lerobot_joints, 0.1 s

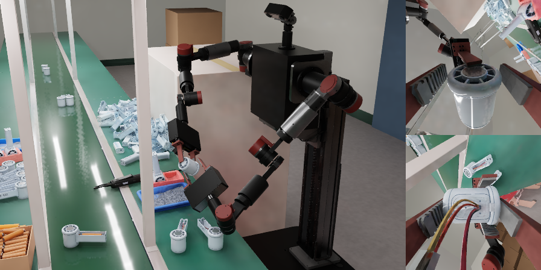R joints -7 97 -15 -67 -84 -20 -57, 465 136 229, 16 80 -58, -75 -29 -60, 64. L joints -127 -102 37 -42 -60 115 -117, 446 146 207, 8 -94 33, 70 -18 -69, 70. Camera 943 1615 903, -32 -88 -34, -94 34 0
{"right_j1.pos": -7.3, "right_j2.pos": 96.9, "right_j3.pos": -14.5, "right_j4.pos": -67.2, "right_j5.pos": -83.8, "right_j6.pos": -20.5, "right_j7.pos": -56.7, "right_grip.pos": 91, "left_j1.pos": -126.6, "left_j2.pos": -102.2, "left_j3.pos": 36.9, "left_j4.pos": -41.8, "left_j5.pos": -60.1, "left_j6.pos": 114.9, "left_j7.pos": -116.7, "left_grip.pos": 99}

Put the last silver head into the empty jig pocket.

{"right_j1.pos": -5.4, "right_j2.pos": 95.7, "right_j3.pos": -15.1, "right_j4.pos": -69.5, "right_j5.pos": -84.3, "right_j6.pos": -19.9, "right_j7.pos": -54.3, "right_grip.pos": 34, "left_j1.pos": -126.6, "left_j2.pos": -102.8, "left_j3.pos": 35.7, "left_j4.pos": -44.9, "left_j5.pos": -60.1, "left_j6.pos": 116.7, "left_j7.pos": -119.2, "left_grip.pos": 100}
